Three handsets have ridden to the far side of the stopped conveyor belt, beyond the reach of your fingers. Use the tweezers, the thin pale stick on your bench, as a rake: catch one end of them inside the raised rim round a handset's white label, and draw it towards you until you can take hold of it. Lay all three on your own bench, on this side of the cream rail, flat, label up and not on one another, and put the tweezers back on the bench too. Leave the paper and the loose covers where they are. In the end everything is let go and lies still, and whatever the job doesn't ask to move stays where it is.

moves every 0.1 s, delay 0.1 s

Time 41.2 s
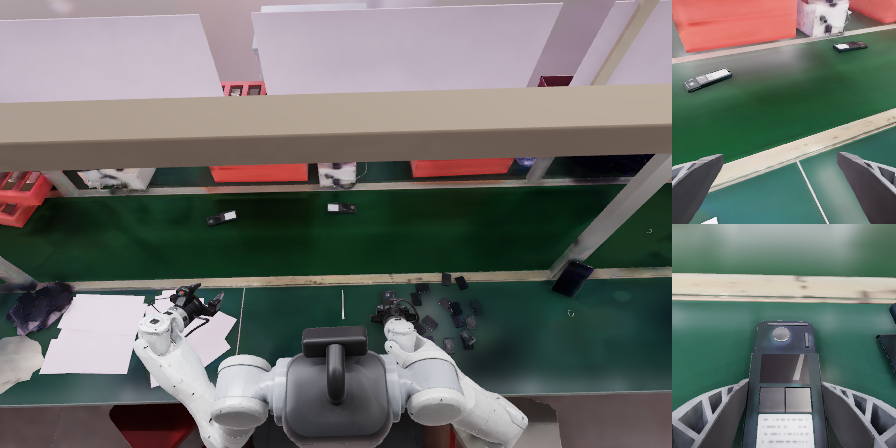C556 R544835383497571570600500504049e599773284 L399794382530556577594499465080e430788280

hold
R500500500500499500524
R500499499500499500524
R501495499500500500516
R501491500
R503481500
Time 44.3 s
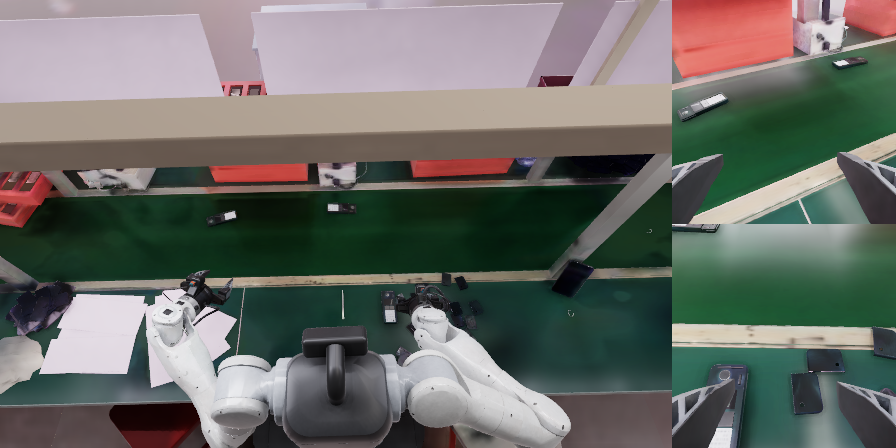C556 R562811384497571570600501504071e614753280 L407791396530548583593505463080e430789283

L530490532508503501500e499501509
L533489533508503500500e500501509
L537488532508502498500e500501509
L540486532509502498500e500501509
L544486530509502497500e500501509
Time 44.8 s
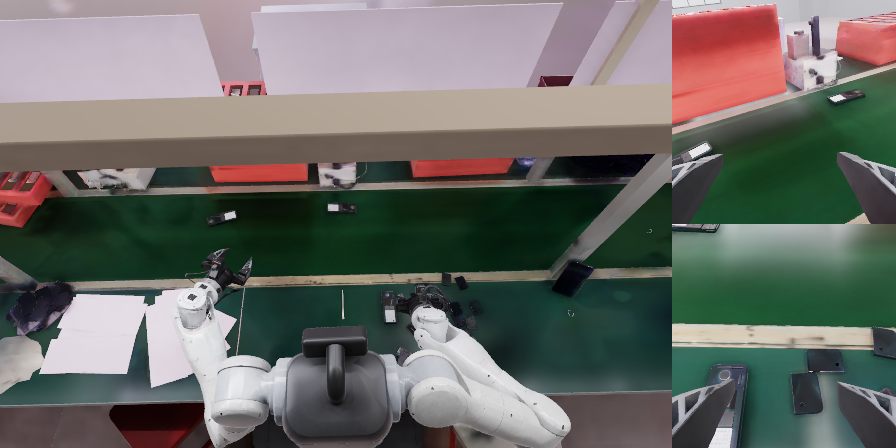C556 R562811384497571570600501504071e614753280 L423785413533534588592511462080e429789287

L546485528509501496500e500501510
L548486526508501495500e500500510
L550487523507501494500e500500511
L551488520506500494500e500500511
L552490516504500493500e500500511
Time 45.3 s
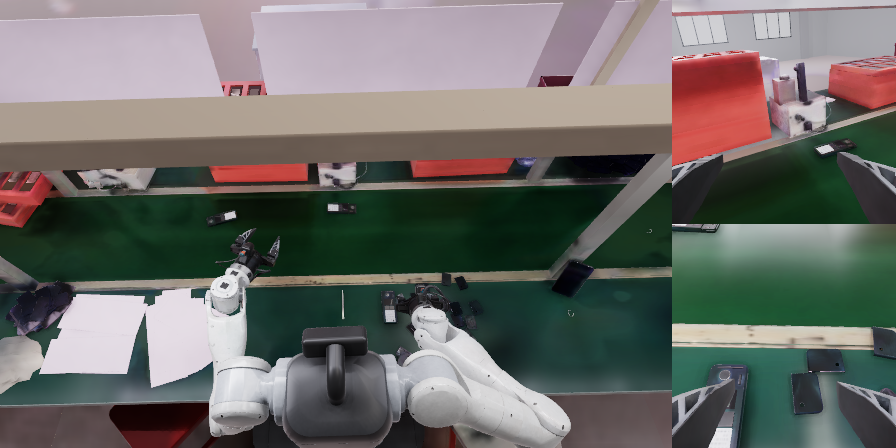C556 R562811384497571570600501504071e614753280 L447777427534517593593507465080e430789292

L553493512503500492500e500500511
L551496508502499492500e501500510
L551501504500499492500e501500510
L549505501498498492500e500499510
L548510496496498493500e500499510
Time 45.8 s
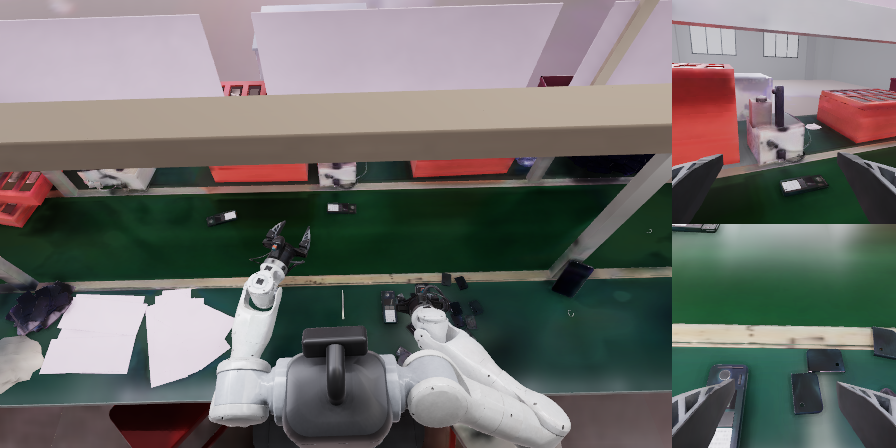C556 R562811384497571570600501504071e614753280 L471776431531510594595493469080e430789297

L547514492495498493500e500499509
L544518488494497494500e500499509
L541524484492497495500e500499509
L539528480490498497500e500499509
L535531477489497498500e500499509
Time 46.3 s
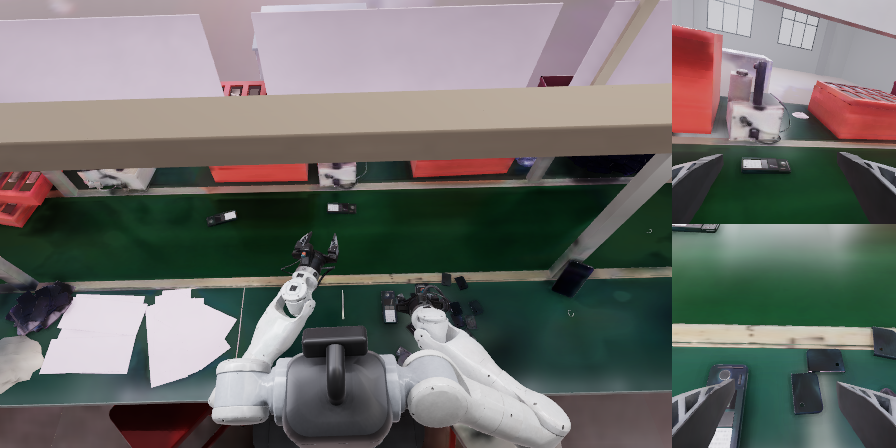C556 R562811384497571570600501504071e614753280 L492787425526520594595479478080e430789301

L531533473489497499500e500499508
L527536469488498501500e499498507
L523538467488497503500e499498507
L519537465488497504500e500498508
L515537463488498505500e499498506
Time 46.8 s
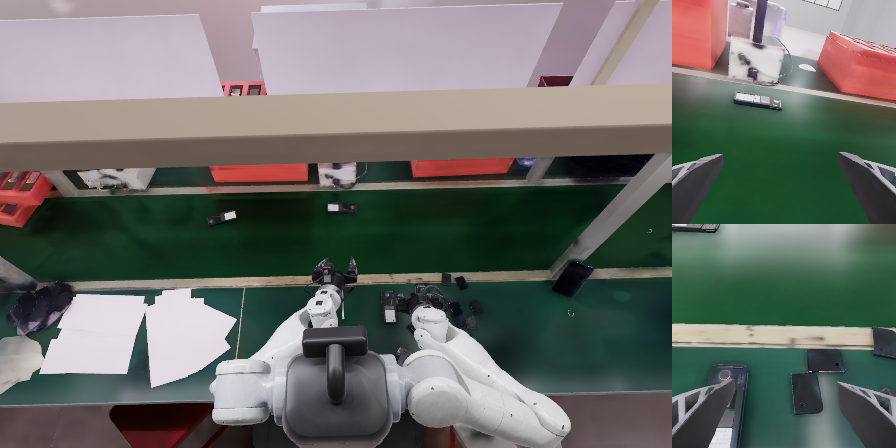C556 R562811384497571570600501504071e614753280 L504806409518541589597477491080e430788305

L510535463489498506500e499498506
L506534463489498506500e499498505
L502531463489498507500e499499505
L499528465490498508500e499499505
L498524468492499507500e499499504
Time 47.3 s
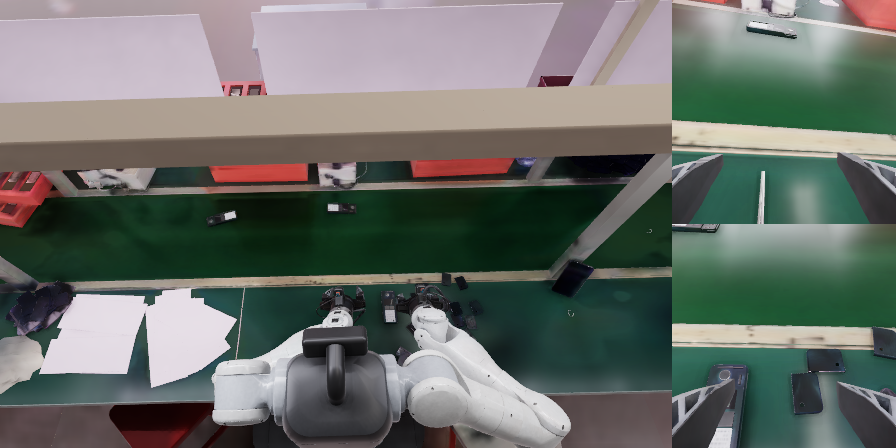C556 R562811384497571570600501504071e614753280 L506823390508560580599488500080e430787308

L496522471493499507500e499499503
L494519474494499507500e499499503
L495515478495499505500e499499503
L495511483496500504500e499499502
L496508488497500504500e499499502
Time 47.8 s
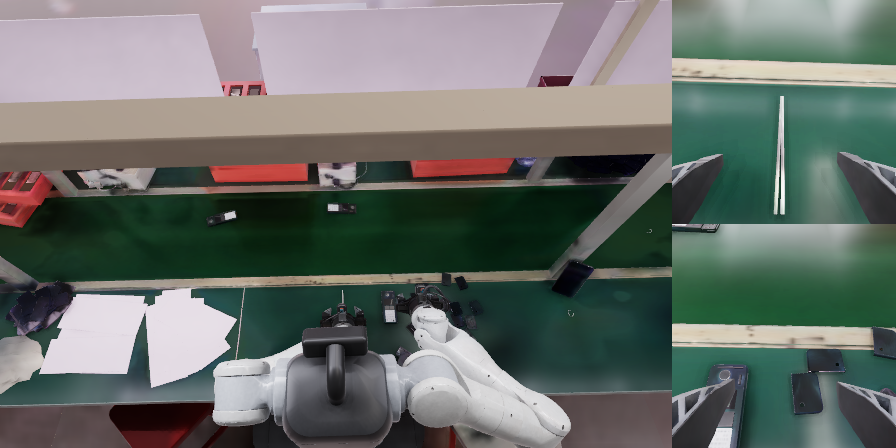C556 R562811384497571570600501504071e614753280 L503832377500568573600498502080e430787309

L497504493498500502500e500500502
L500501497e500500501
hold
hold
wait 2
L501501500500500501460
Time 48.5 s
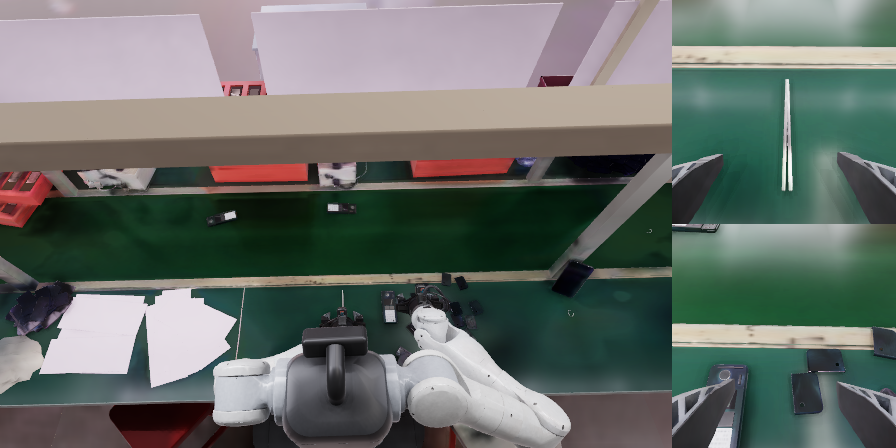C556 R562811384497571570600501504071e614753280 L503832376499570572600500502080e430787309

L501503500500500501460
L502503499500500500461
L502503499501500500480e506505485
L502503499501500500492e507507481
L501506497
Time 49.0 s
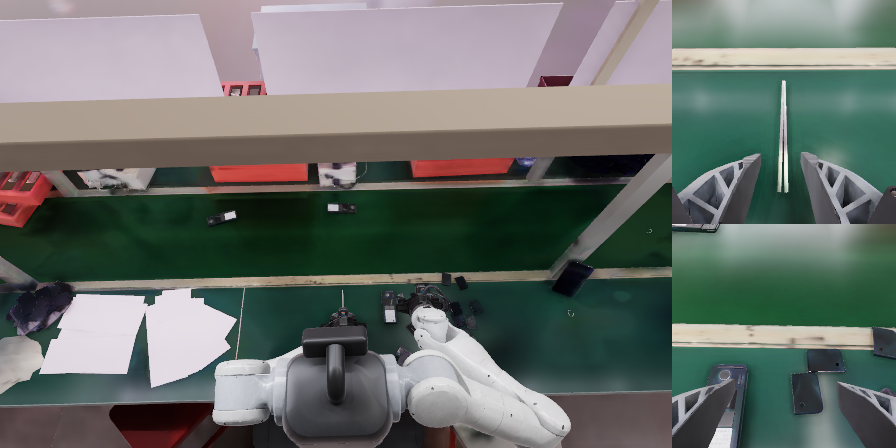C556 R562811384497571570600501504071e614753280 L504834375498569573600500502028e431788307

L501504499
L501503500
L501503500e505503489
L501503500e505503489
L499505499
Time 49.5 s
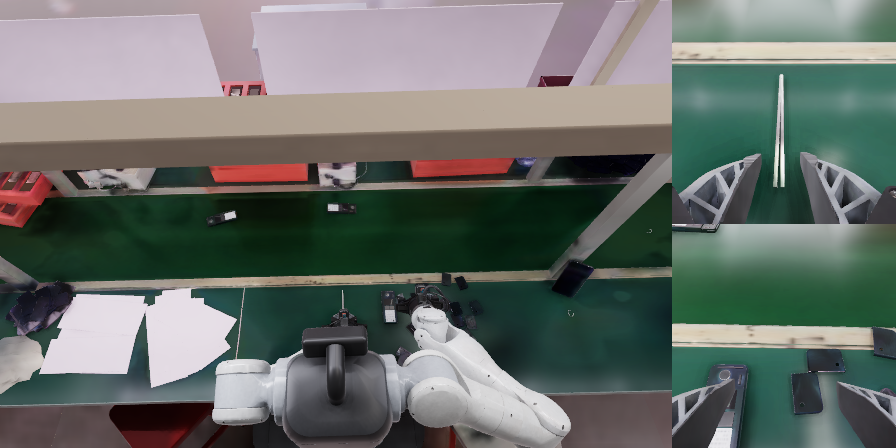C556 R562811384497571570600501504071e614753280 L504835375498569572600500502028e432789303

L499504500
L499504500
L500505500
L500505500
L500500500
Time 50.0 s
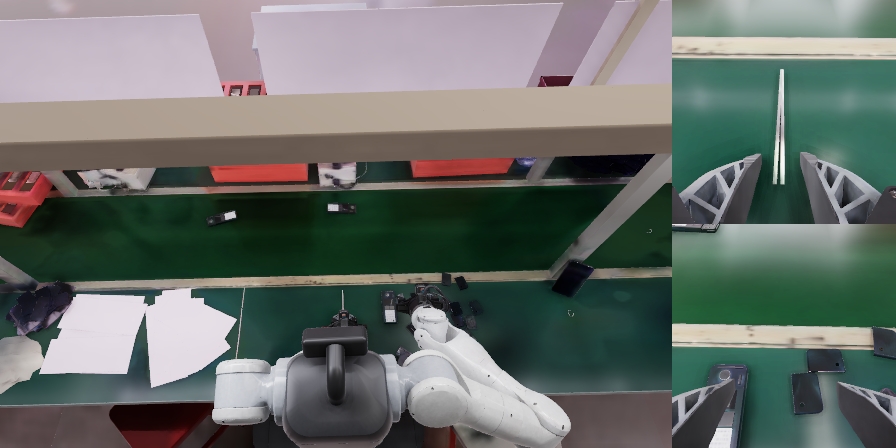C556 R562811384497571570600501504071e614753280 L504836375498568573600499503027e433789302

L500500500500500500500
hold
hold
hold
hold
L499501500500500500473
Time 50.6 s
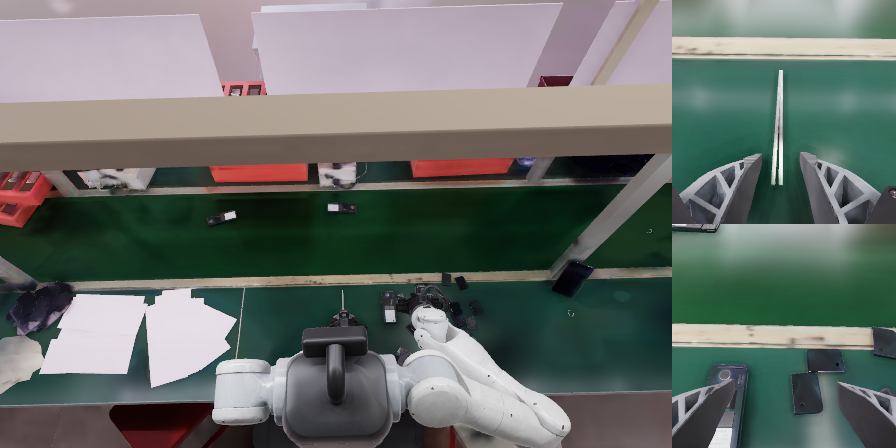C556 R562811384497571570600501504071e614753280 L504836375498569573600499503027e433789302

L500501500500500500473
L500500500500500500487
L500500500500500500495
L500500500500500500495
L500500500500500500495
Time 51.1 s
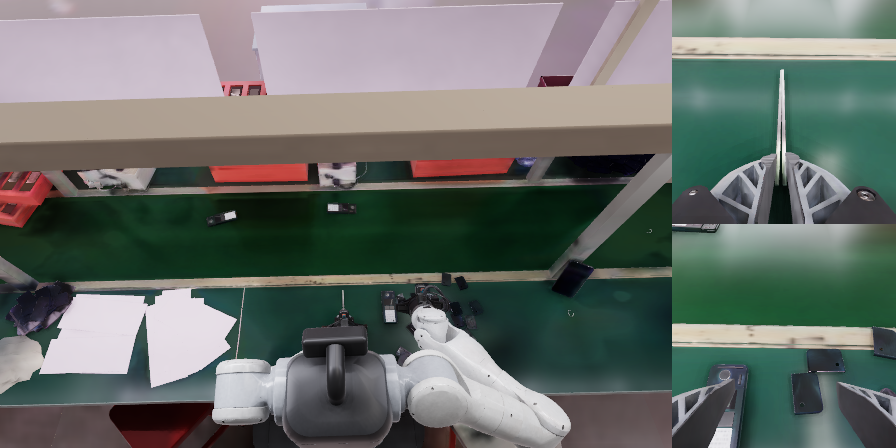C556 R562811384497571570600501504071e614753280 L505836375499568573600499503006e432789303

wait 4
L498494501500502502495
L496489502500504505495
L490476509500509509495
L485467513500514513495e489496502
L469466524502517517495e476491504
L456474528502519520495
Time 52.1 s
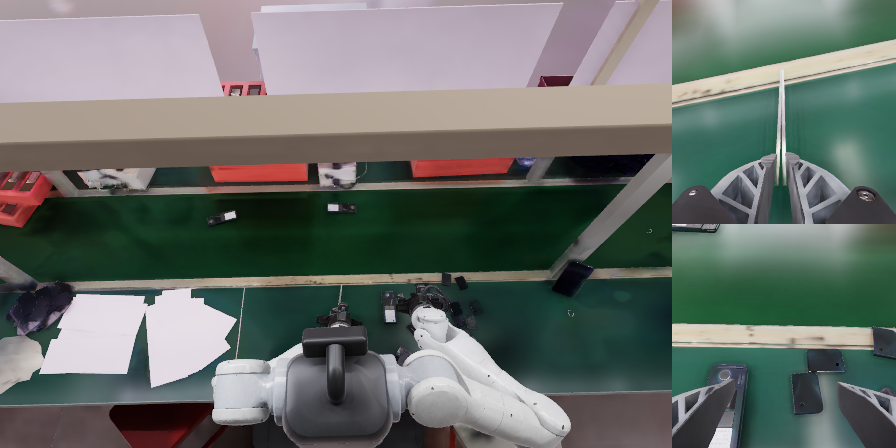C556 R562811384497571570600501504071e614753280 L497826380499569572596521481006e424784306

L441481538503520524495
L434485544504521526495
L430486546505520528495
L431485545505520529495e452433531
L433484545504519530495e462432528
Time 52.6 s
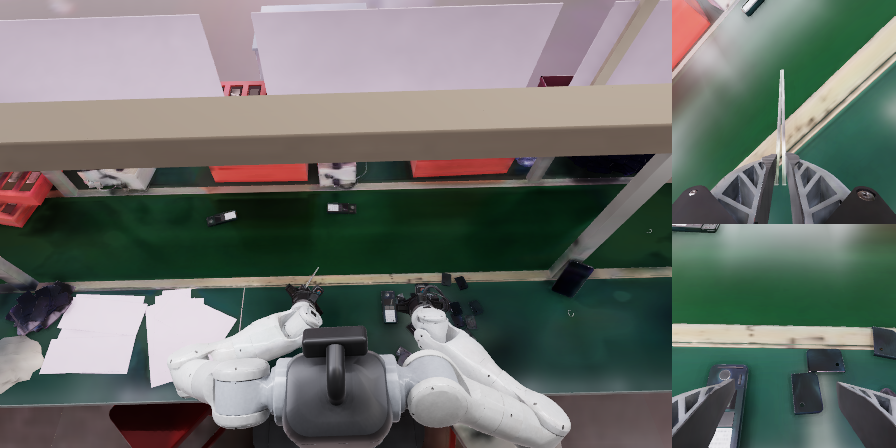C556 R562811384497571570600501504071e614753280 L465820399496565576562561451006e401764316

L433481548505519532495
L437481547504518532495
L437481545503516533495
L442479544502516534495
L444479544501515534495
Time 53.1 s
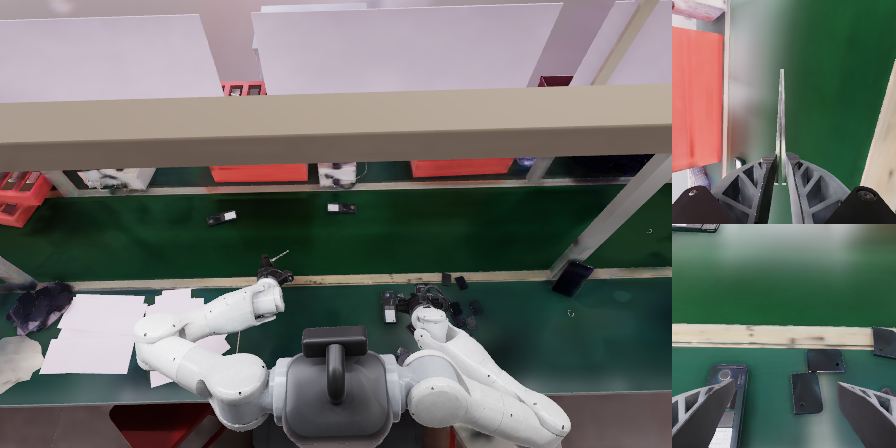C556 R562811384497571570600501504071e614753280 L433812421487557581498582442006e391737326

L448478545500515535495
L452479545499515536495
L455480545498515536495
L457481544497515536495
L460484544496515536495
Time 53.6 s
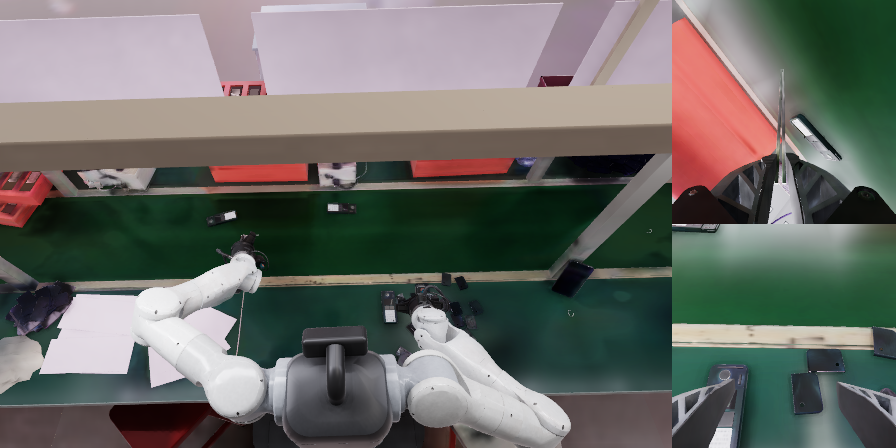C556 R562811384497571570600501504071e614753280 L409804443477549584434556450006e396723336

L462487544495515535495
L469494542494513531495
L474499540494511527495e532504528
L484509535495509520495
L489515531497507515495
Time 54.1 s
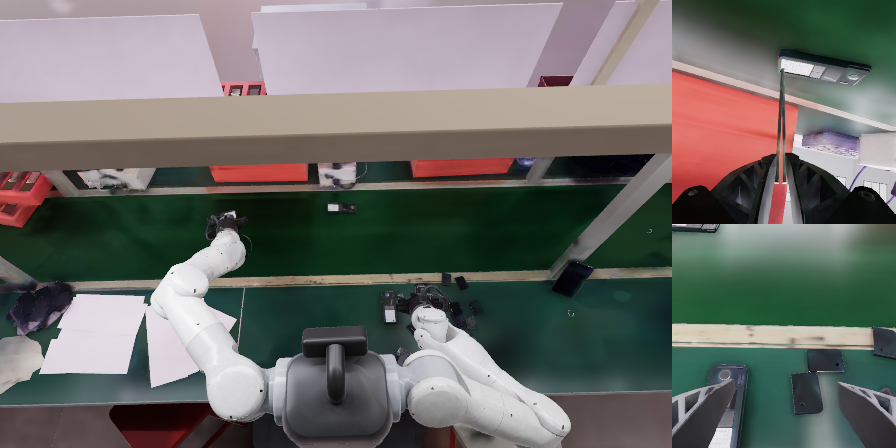C556 R562811384497571570600501504071e614753280 L395802464473545585407510465006e409722349

L495519522498504509495
L496518516498502505495
L498512509
L499506504
L501503502
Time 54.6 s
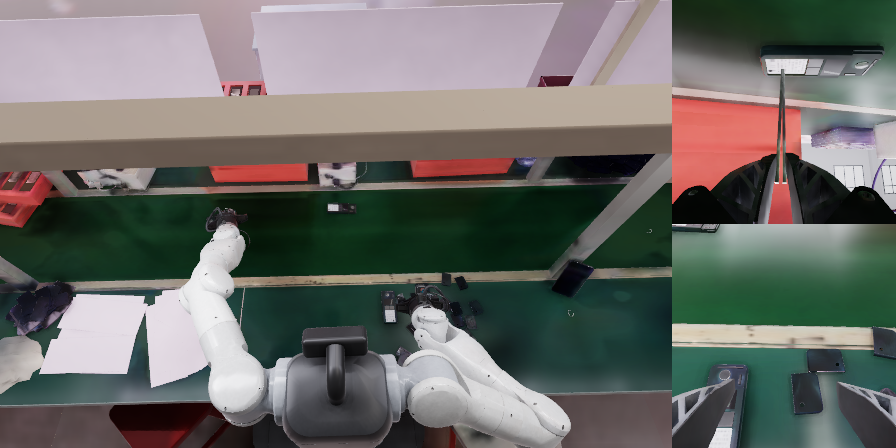C556 R562811384497571570600501504071e614753280 L393809472473545585405500469006e418733354

L502501501
hold
hold
L502500502
L502501503
L502502503
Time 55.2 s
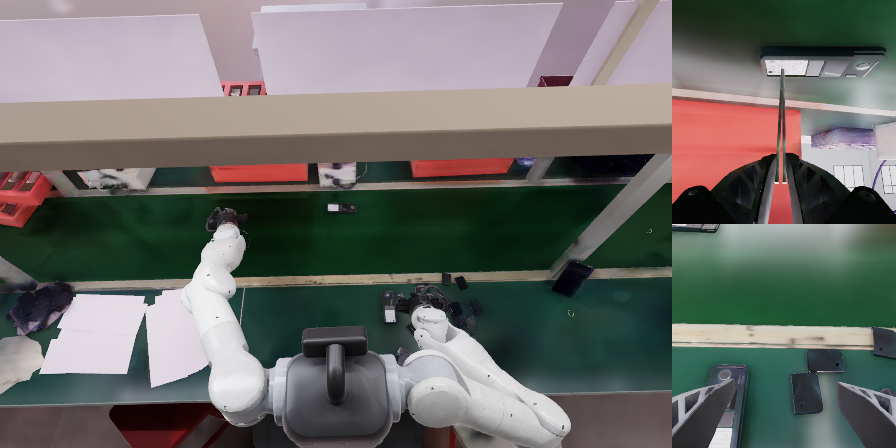C556 R562811384497571570600501504071e614753280 L393810473473545585405500469006e419734354

L502502503
L502502503
L502502503
L502503501
L502503501
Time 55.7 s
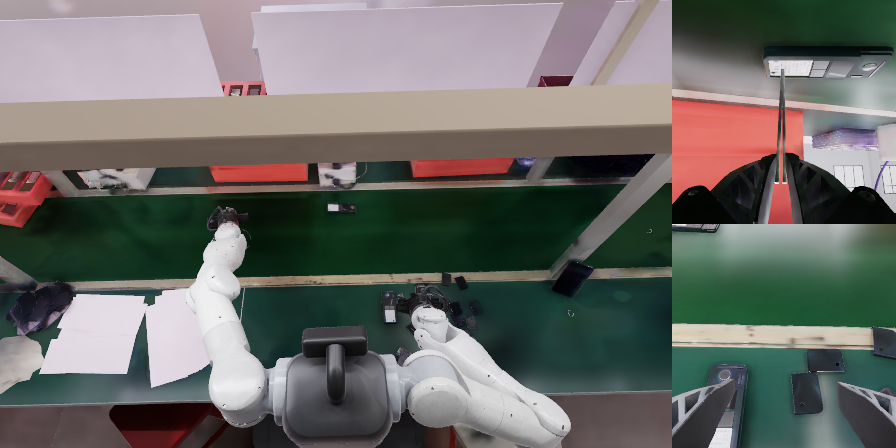C556 R562811384497571570600501504071e614753280 L394811474473545585405500469006e421737354

L501503500
L501503500
L501504500
L501504501
L501504500
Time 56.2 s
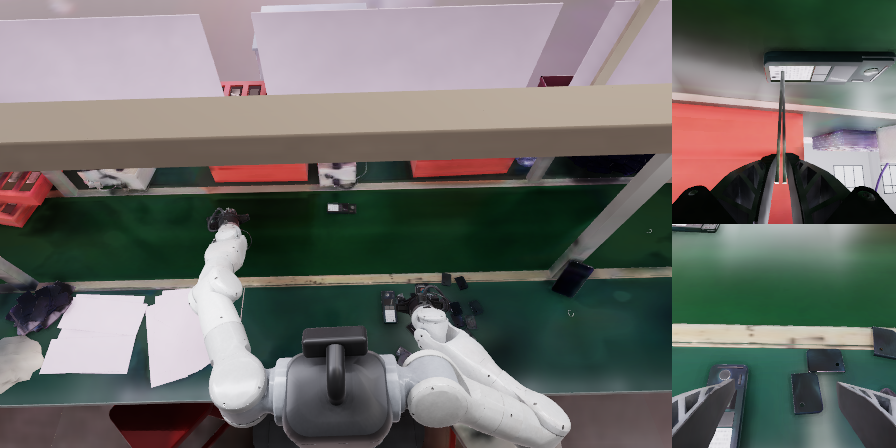C556 R562811384497571570600501504071e614753280 L394812474473545585405500469006e422738354

L500500500
hold
hold
hold
hold
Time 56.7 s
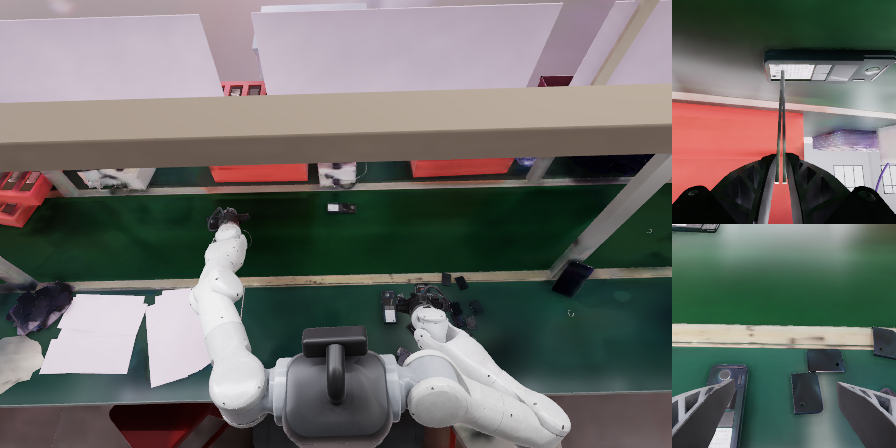C556 R562811384497571570600501504071e614753280 L394812474473545585405500469006e422738354

L500500499
L500500497
L500499493
L499499491499501500495
L499499488498502500495
L499498486
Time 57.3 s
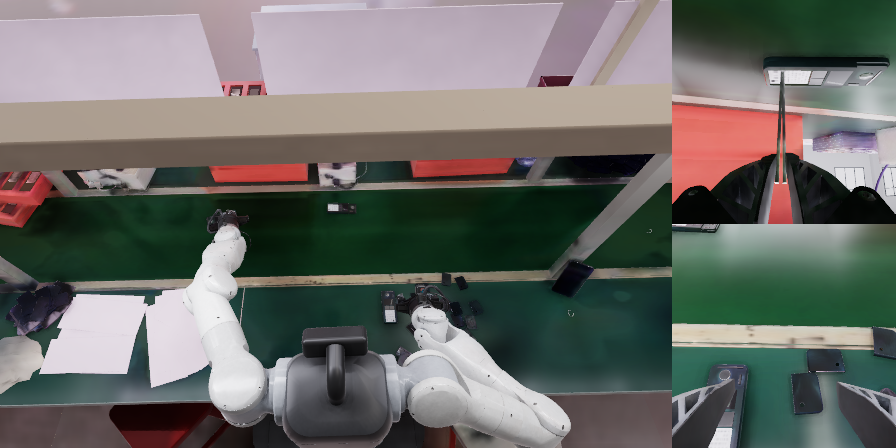C556 R562811384497571570600501504071e614753280 L394812470474546585404500471006e418733353

L499498482498502499495
L499499480497503499495
L498498477497504499495
L499498475497504499495
L498498474496504499495
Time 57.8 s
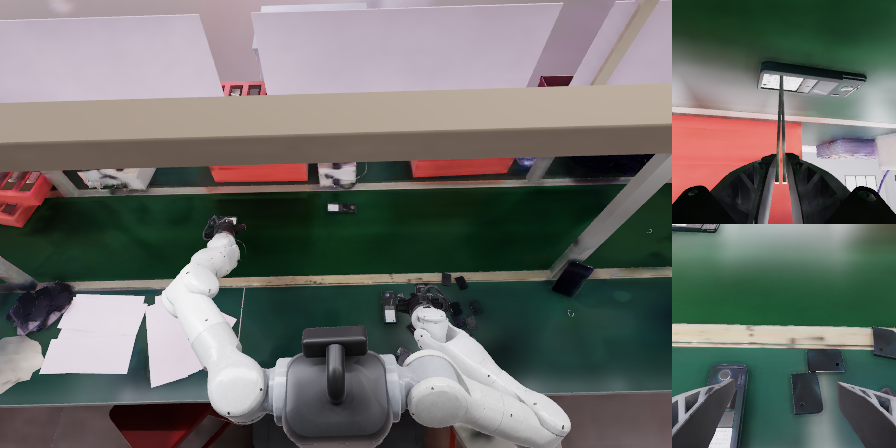C556 R562811384497571570600501504071e614753280 L393811459479551584403501476006e409724349

L499499475496505499495
L499499475497505500495
L498499475497505500495
L498499474496505499494
L498499475496505499494
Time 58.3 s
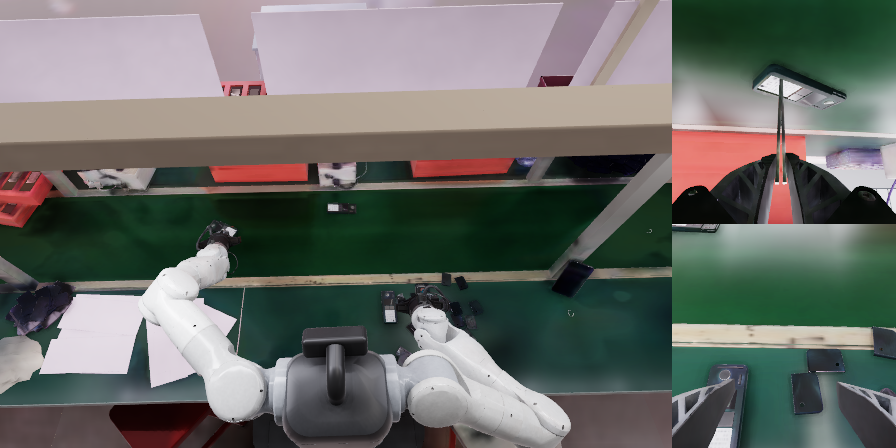C556 R562811384497571570600501504071e614753280 L393811446488557582401500485006e401716342

L499498475497505500494
L499498475497505500494
L499499477497505499495
L499499478497505499495
L499500483498503500495
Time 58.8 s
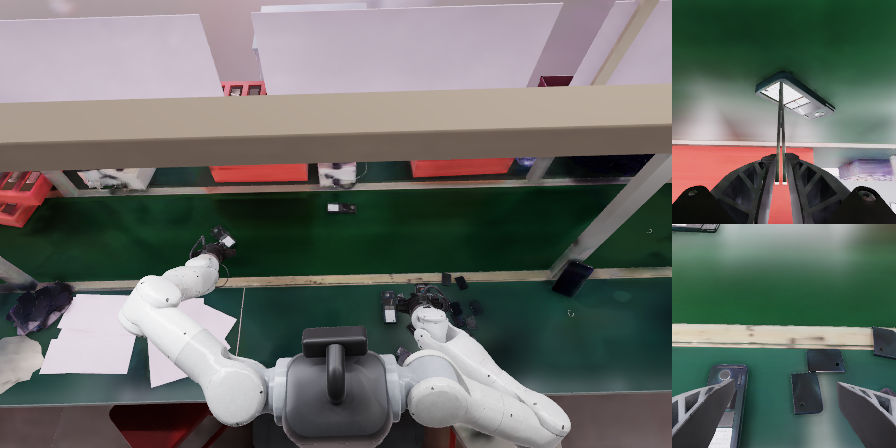C556 R562811384497571570600501504071e614753280 L393811434496561579400500495006e395711334

L499500488499502500495
L500500494
L499500498
hold
hold
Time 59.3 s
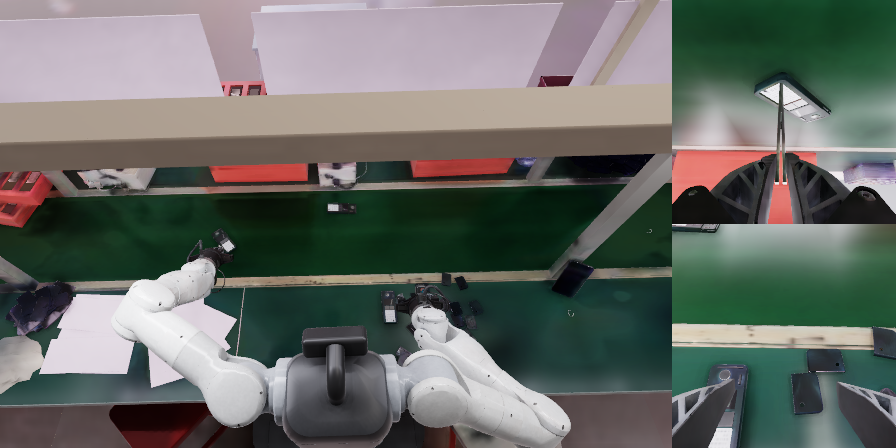C556 R562811384497571570600501504071e614753280 L393811431497562578400501496006e394708332

L500496500
L500491501
L507484507
L514480511500501500495
L532483518501503500495
L545487522503503500495
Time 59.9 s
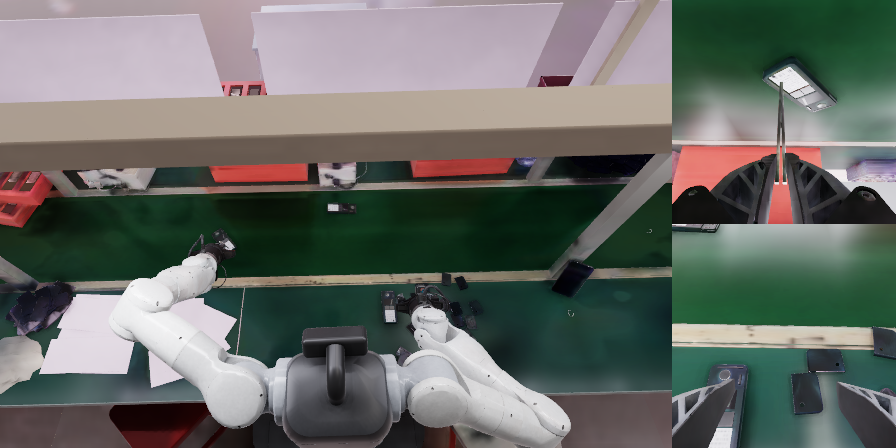C556 R562811384497571570600501504071e614753280 L398804435498562578400500498006e396706334

L558494523502505500495
L563500523501505500495
L565501525502505500495
L564501524502505499495
L563501524502504499495
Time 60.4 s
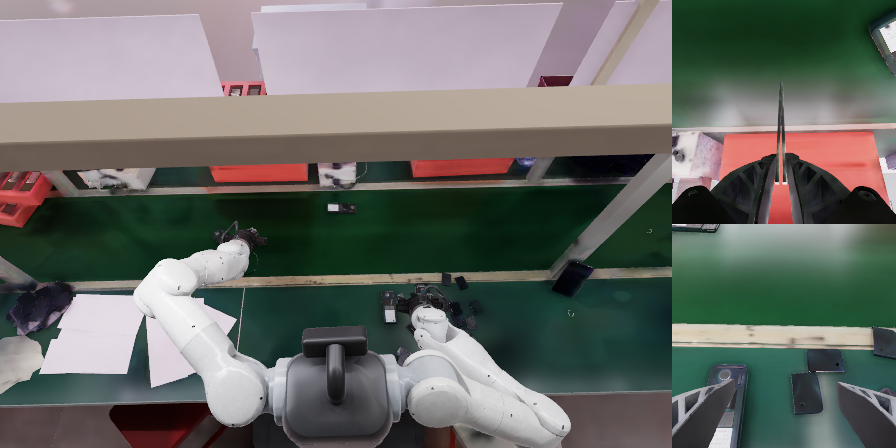C556 R562811384497571570600501504071e614753280 L429803447504560580400500505006e408707346

L563500525502504500495
L564501525502505500495
L563501524502505499495
L562501524502504499495
L562500524502504500495
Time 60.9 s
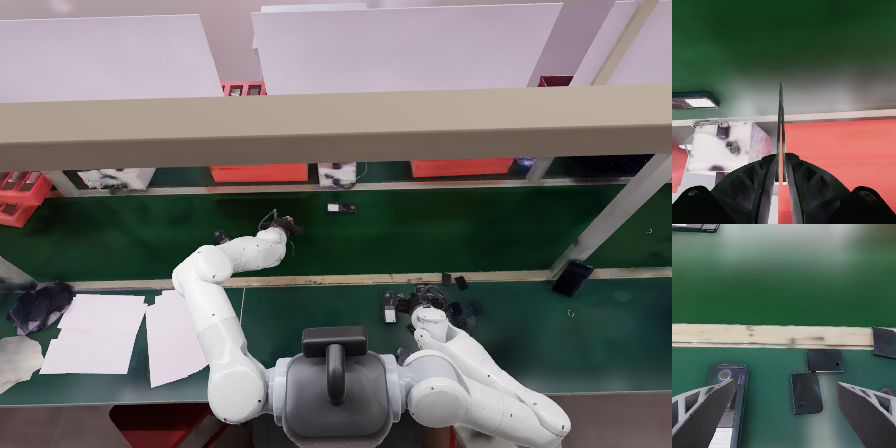C556 R562811384497571570600501504071e614753280 L460803460511557581401500513006e426713357

L561501525502504500495
L559502525502504499495
L546507525502503499495
L534511526
L518515522
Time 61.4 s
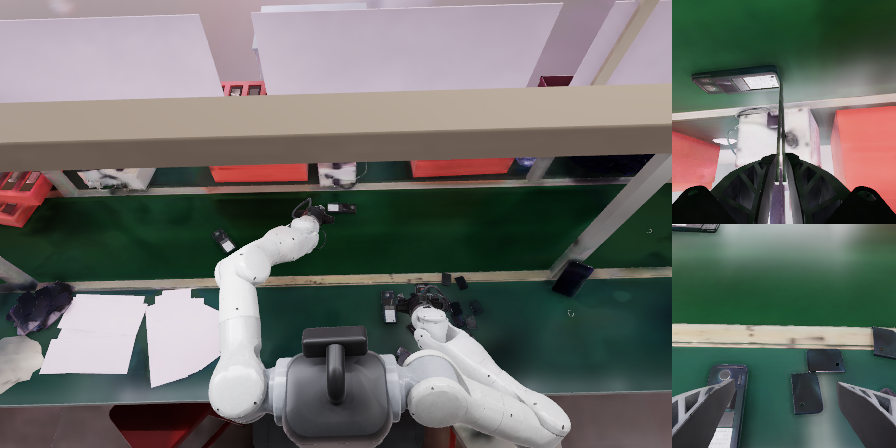C556 R562811384497571570600501504071e614753280 L486806474516555582402499519006e444725362

L510515518
L502512511
L501507505
L500502502
hold
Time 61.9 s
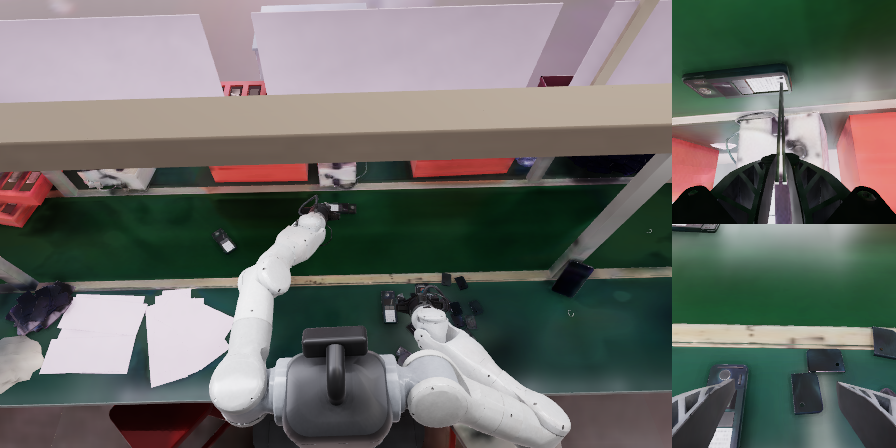C556 R562811384497571570600501504071e614753280 L488811479515555582402500519006e454736362

hold
hold
L502500501
L504501502
L504502501
L503502501
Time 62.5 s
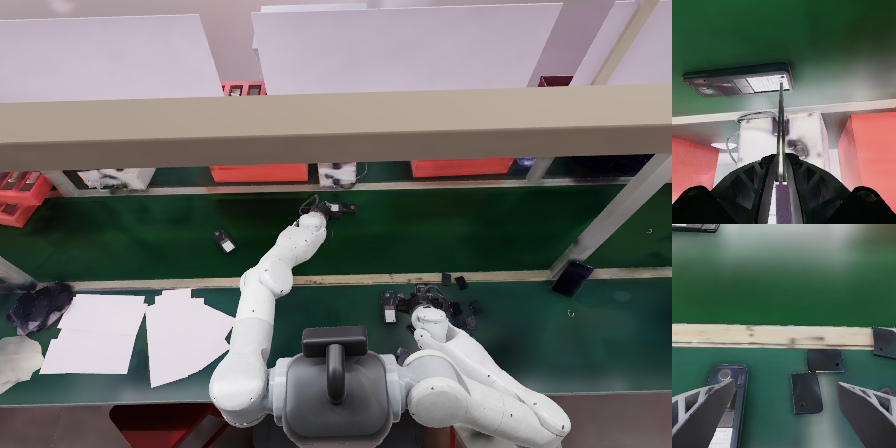C556 R562811384497571570600501504071e614753280 L489811479516555582402500519006e455737361

L503502502
L504502502
L502503500
L500503500
L500503500
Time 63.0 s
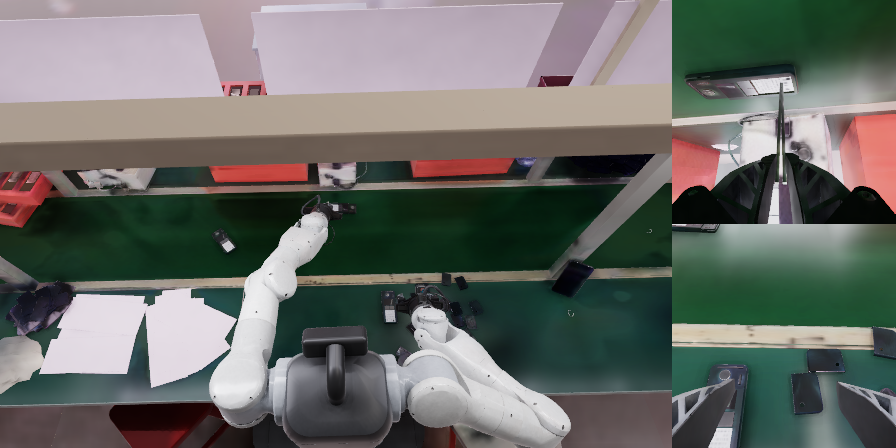C556 R562811384497571570600501504071e614753280 L490812480516555582402500519006e457740360

L500504500
L501504500
L500505500
L500500500
L500500500
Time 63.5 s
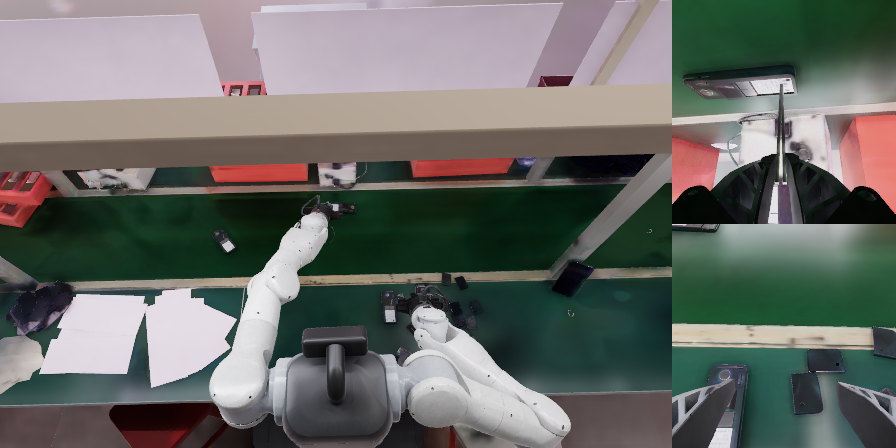C556 R562811384497571570600501504071e614753280 L490812480516554583402500518006e459742360

hold
hold
hold
hold
L500500498
L501500497
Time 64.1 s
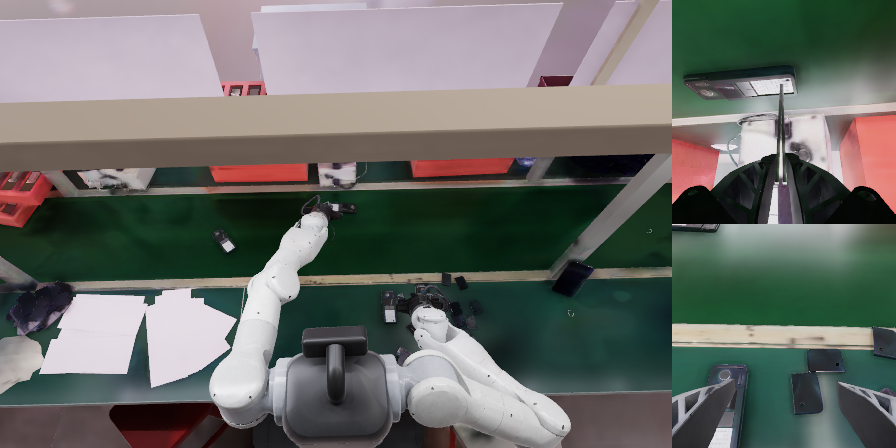C556 R562811384497571570600501504071e614753280 L490812480516554582402500518006e458740360

L501499494
L501499491499499500495
L501499488498498500495
L503498486
L504497482497498500495
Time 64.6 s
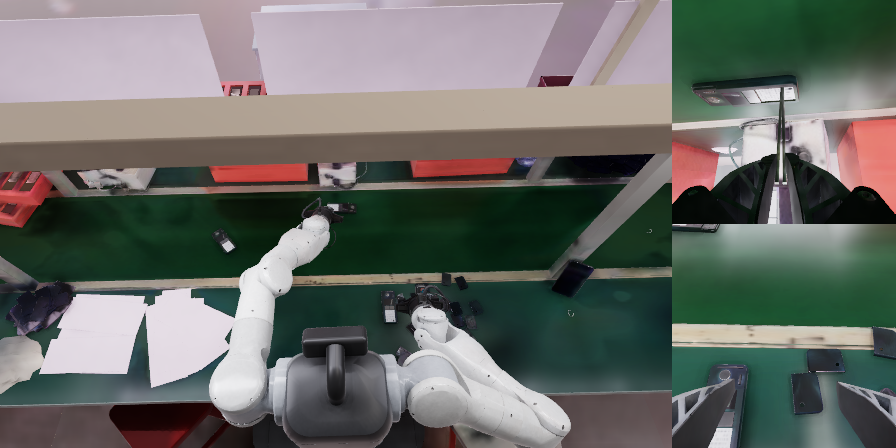C556 R562811384497571570600501504071e614753280 L491812475514556582401499517006e453734362

L504498479496497500495
L505497477497497499495
L505497476497496500495
L505498475497496500495
L506497475497496499495
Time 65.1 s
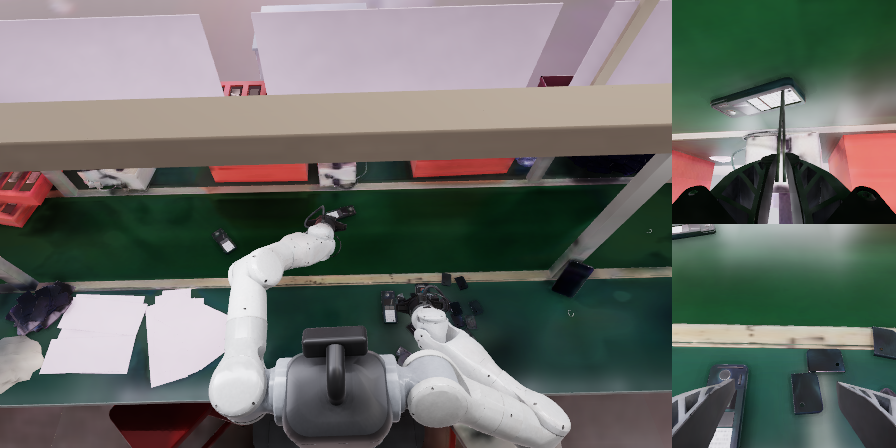C556 R562811384497571570600501504071e614753280 L493812463508560579400500510006e449725363

L504498475496496500495
L506497475496496500495
L505497475497495500495
L505498475497495499495
L505498475497495499495
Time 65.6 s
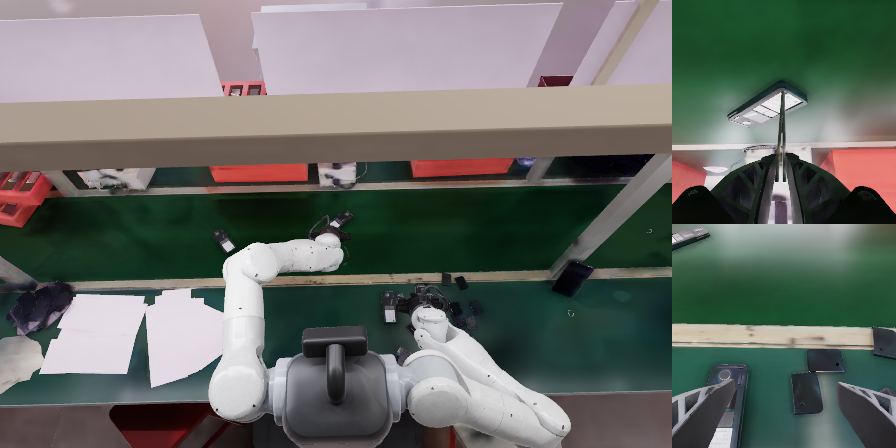C556 R562811384497571570600501504071e614753280 L495812450501565576400500501006e447719363

L505498476497494500495
L505498477496495500495
L506498478497496499495
L504498484498497499495
L503500488498497499495
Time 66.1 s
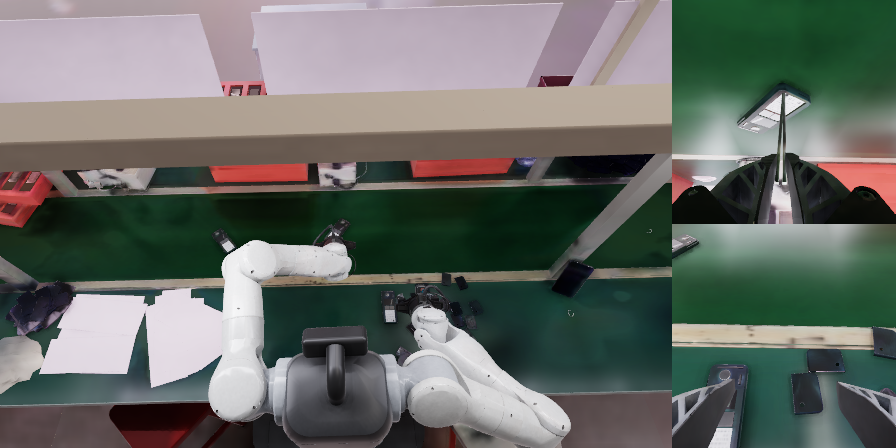C556 R562811384497571570600501504071e614753280 L496811439494569572400500492006e448716363

L502499494
L502500498
hold
hold
L501495500
L501491501
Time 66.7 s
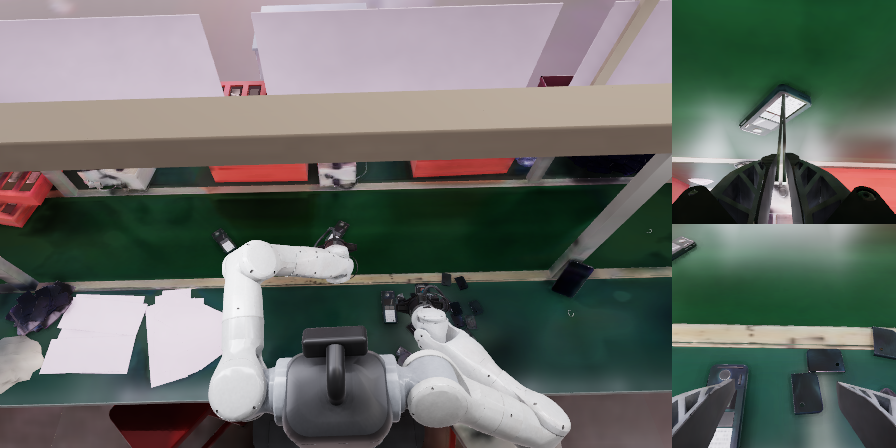C556 R562811384497571570600501504071e614753280 L497811437493570571400500490006e446714363

L497484500501499497495
L492480498501497494495
L485483490501491485495
L480487484502486477495
L474497476500482472495
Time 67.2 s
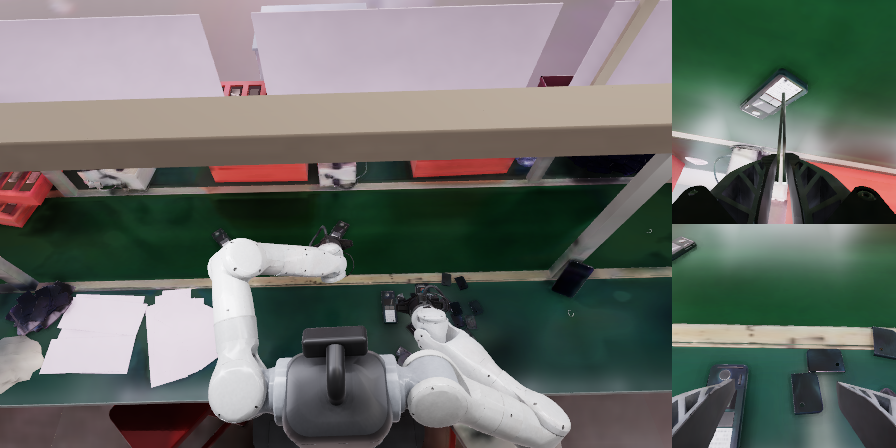C556 R562811384497571570600501504071e614753280 L491803434499569573405521479006e434713359

L473503471499480469495
L473507467498478468495
L474508467497478468495
L476509466495477467495
L477510465494476467495
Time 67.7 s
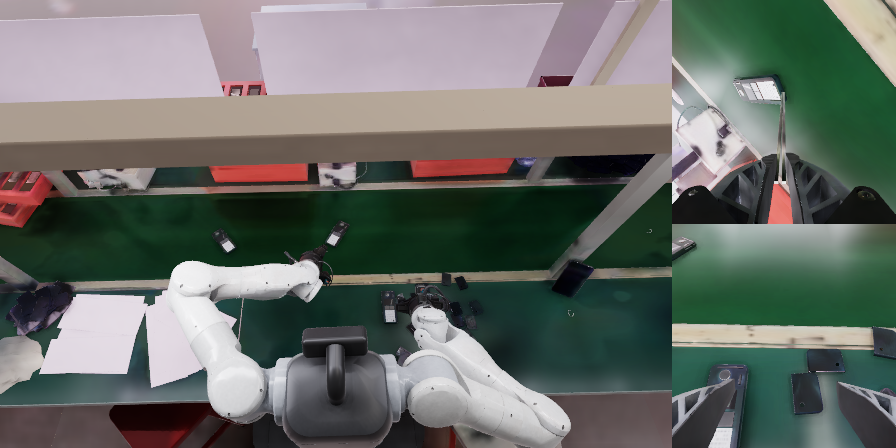C556 R562811384497571570600501504071e614753280 L478805419510567573448566446006e408727346

L481511465494474467495
L482512464493473467495
L485512462492473467495
L487512461492471468495
L491512461491470468495
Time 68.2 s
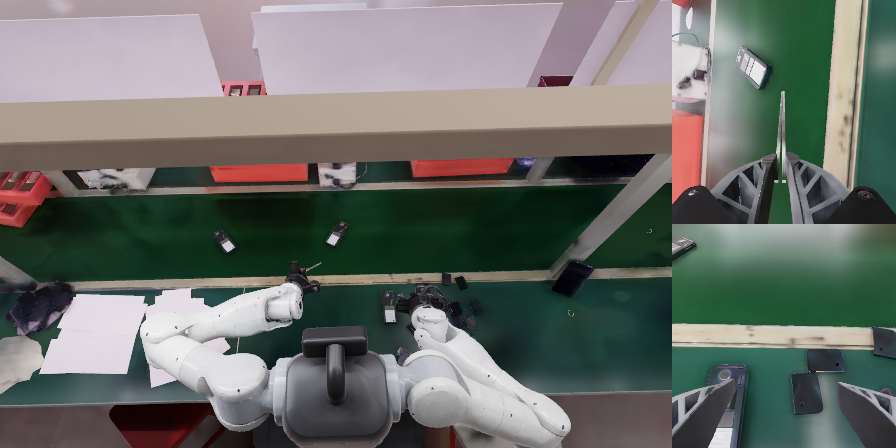C556 R562811384497571570600501504071e614753280 L470809401515567573524569432006e393747322

L494512460491469467495
L497509461491468468495
L499508460490468468495e499512470
L504508465492470471495e501510478
L504510469493472475494
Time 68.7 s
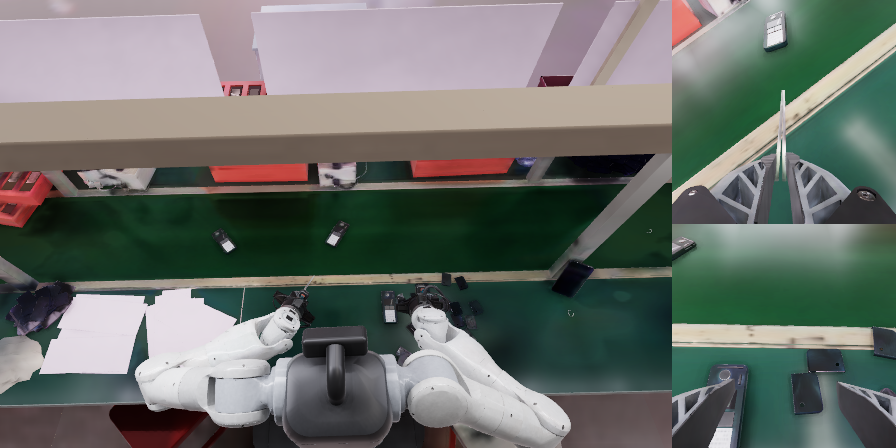C556 R562811384497571570600501504071e614753280 L469813383513568572588525460006e392760303

L508518473494477480494
L508524477495482486494
L508527484496487491494
L507527489497491496494
L505522494497494499494
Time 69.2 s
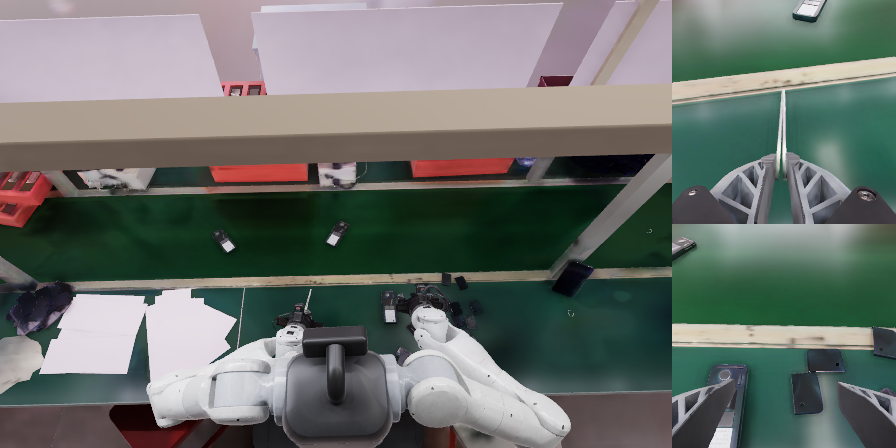C556 R562811384497571570600501504071e614753280 L473824373507570571599500489006e398768296

L505518497498496500494
L503516500
L502517500499498501494
L501517500
L500515499
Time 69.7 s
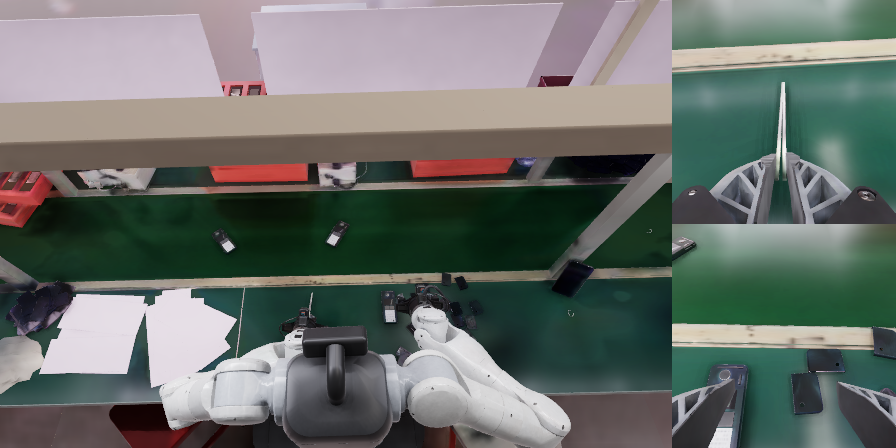C556 R562811384497571570600501504071e614753280 L475832373504572569600500494007e402773296

L499511499
L499508499
L499505499
L499503499
L500502499
